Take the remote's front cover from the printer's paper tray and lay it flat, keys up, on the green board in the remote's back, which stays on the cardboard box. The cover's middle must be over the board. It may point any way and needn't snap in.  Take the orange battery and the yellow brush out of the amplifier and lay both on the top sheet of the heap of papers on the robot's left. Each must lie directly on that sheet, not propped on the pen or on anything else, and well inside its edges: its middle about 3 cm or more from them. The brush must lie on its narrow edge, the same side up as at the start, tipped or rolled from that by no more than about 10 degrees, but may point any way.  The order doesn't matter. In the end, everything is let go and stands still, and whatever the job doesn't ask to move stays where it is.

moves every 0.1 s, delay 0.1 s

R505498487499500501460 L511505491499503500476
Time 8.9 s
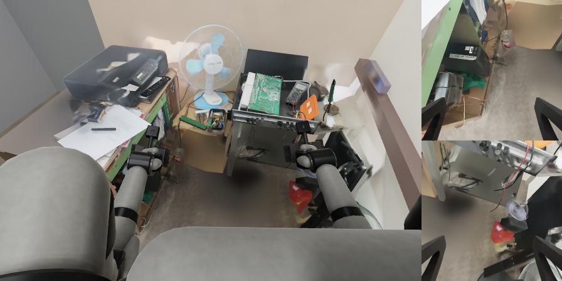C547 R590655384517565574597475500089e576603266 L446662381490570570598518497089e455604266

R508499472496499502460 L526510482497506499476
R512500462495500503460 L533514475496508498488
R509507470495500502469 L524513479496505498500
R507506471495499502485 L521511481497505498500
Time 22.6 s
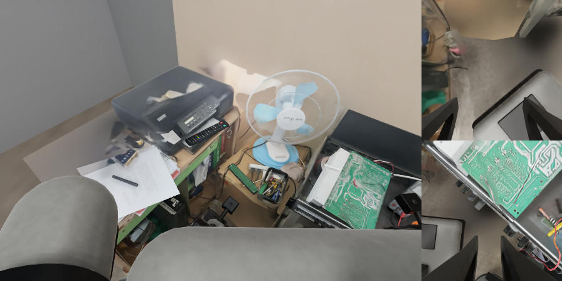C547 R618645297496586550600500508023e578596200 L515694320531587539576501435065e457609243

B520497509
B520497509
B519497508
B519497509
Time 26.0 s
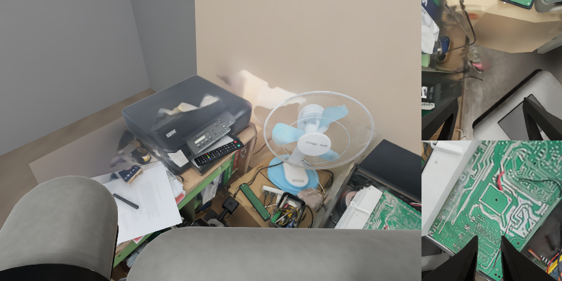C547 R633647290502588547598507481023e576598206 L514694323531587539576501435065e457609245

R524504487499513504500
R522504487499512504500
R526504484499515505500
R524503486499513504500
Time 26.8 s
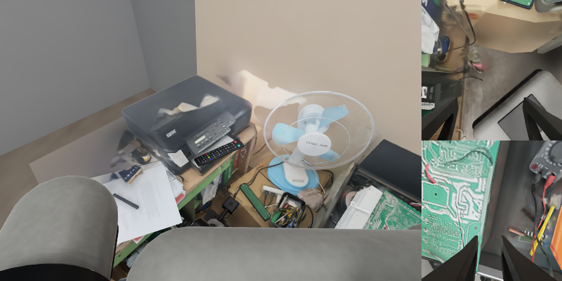C547 R651652278507591542582518446023e579602217 L514694323531587539576501435065e457609245

R527504485498515505500
R525502487498512503500
R524503489498511502500
R527508486498513503500
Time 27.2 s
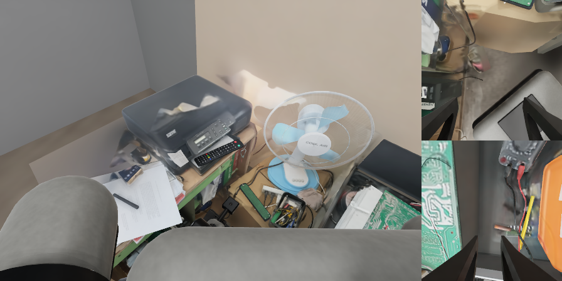C547 R660654272508592539571522433023e584601222 L514694323531587539576501435065e457609245

R527508484498512503500
R521514488499508502500
R518518491499506501500
R516520491499505501500
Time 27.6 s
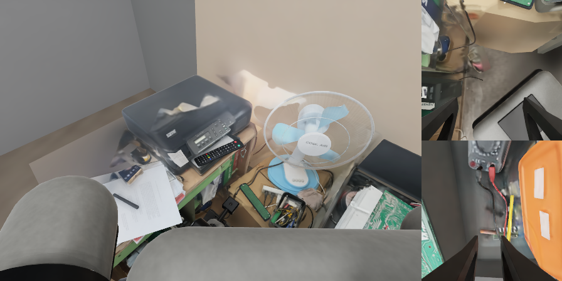C547 R669659266510593536559524423023e588600228 L514694323531587539576501435065e457609245

R509512496
R507509499
R506511499
R505513498e501501510
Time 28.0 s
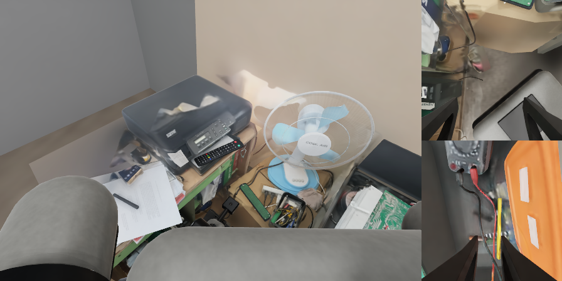C547 R672666264510593535556524421023e590600232 L514694323531587539576501435065e457609245

R503510497
R502507502
R501508501
R500509499
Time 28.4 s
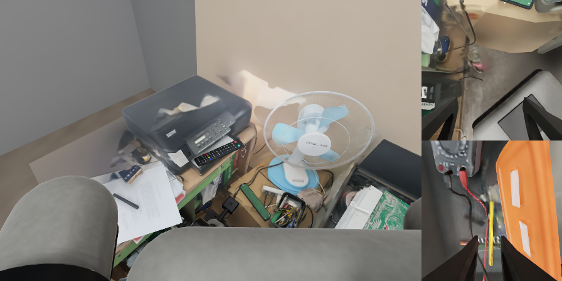C547 R674668263511593534556522420023e591600234 L514694323531587539576501435065e457609245

R501508500
R502507501
R501505501
hold
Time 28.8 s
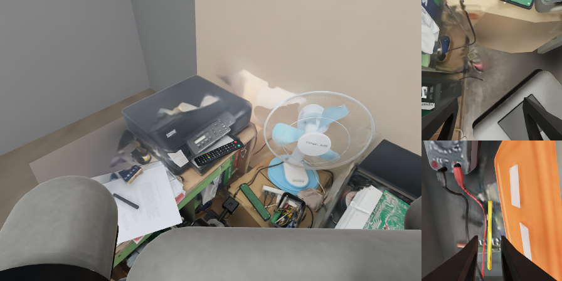C547 R674671262510593535556524421023e591600236 L514694323531587539576501435065e457609245

hold
hold
hold
hold
hold
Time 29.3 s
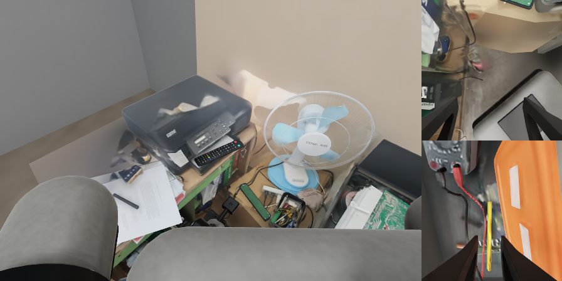C547 R674672263510593535556523421023e591600236 L514694323531587539576501435065e457609245

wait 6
R498509502
R497518504499500501500
R495523505
R496522506499499501500
R498512504
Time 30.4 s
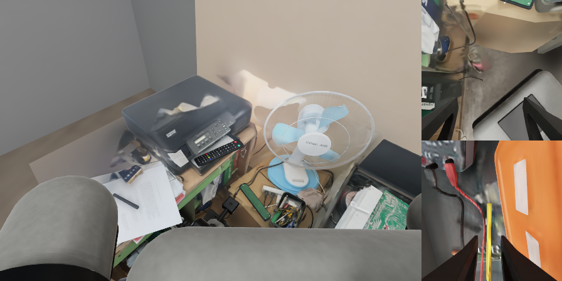C547 R673679264509594534556523421023e592600239 L514694323531587539576501435065e457609245

R498510504
R501510503499500500500
R500510503
R501507503
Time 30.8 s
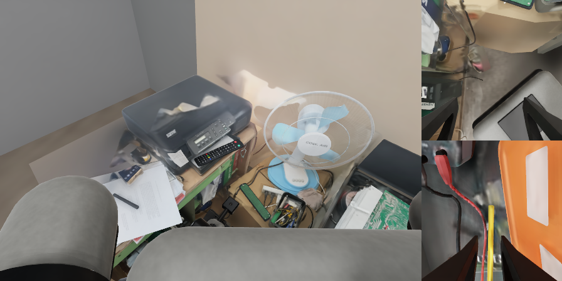C547 R671684265508594533556523421023e593599243 L514694323531587539576501435065e457609245

R504505502
R503505503
R502505503
R502504504
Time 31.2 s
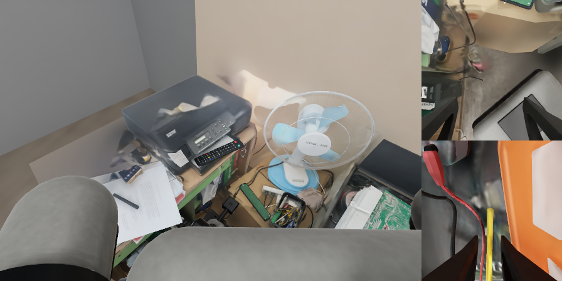C547 R672688266508594532557522421023e594598246 L514694323531587539576501435065e457609245

R502504504
R502503503
R500502500
hold
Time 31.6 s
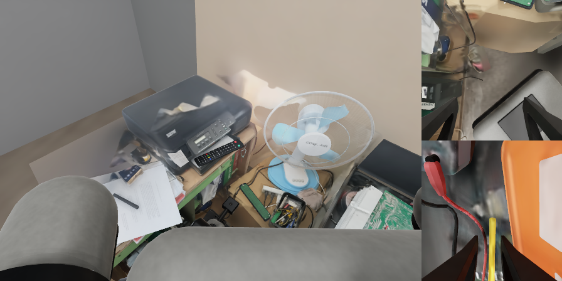C547 R673689268509594533557522421023e596596248 L514694323531587539576501435065e457609245

hold
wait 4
R500500499500500501494
R500500498500500501494
R500500498499500500488
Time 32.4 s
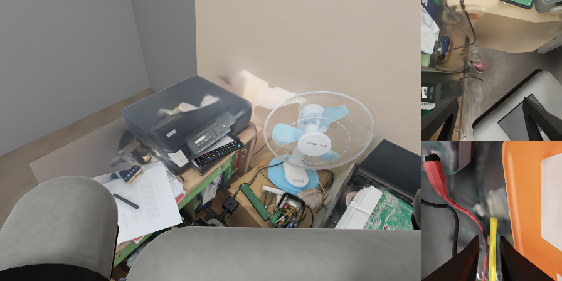C547 R673689268508594533557522421019e596596248 L514694323531587539576501435065e457609245

R500500499500500500490
R500501499500500500493
R501500499500499499495
R500501499500500500495
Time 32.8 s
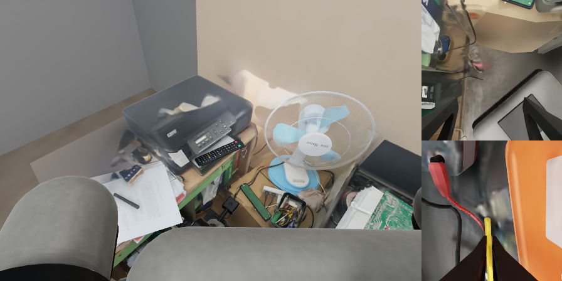C547 R672689268508594533557523421005e596596248 L514694323531587539576501435065e457609245

hold
hold
R500501499500500500504
hold
